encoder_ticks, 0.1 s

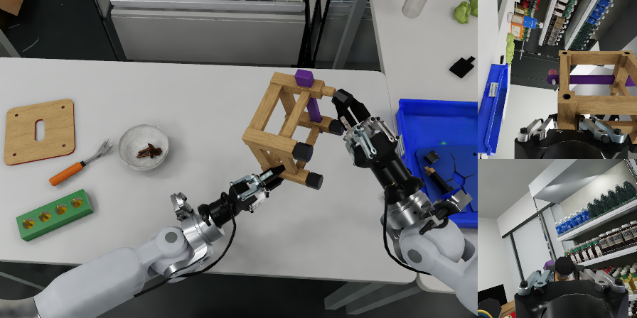R joints 2 22 -62 109 88 37 -3, 572 -135 346, 76 58 30, 65 -70 -28, 28. L joints 30 -48 40 -96 -143 8 30, 509 -54 186, 53 -80 28, -2 32 95, 24. Camera 167 14 896, 45 3 -89, 7 -100 0
2074,2300,1343,3286,3050,2468,2017,28,2391,1498,2505,959,426,2138,2388,24

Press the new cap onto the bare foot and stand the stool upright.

2077,2300,1343,3289,3047,2460,2031,0,2391,1498,2505,959,426,2138,2389,0
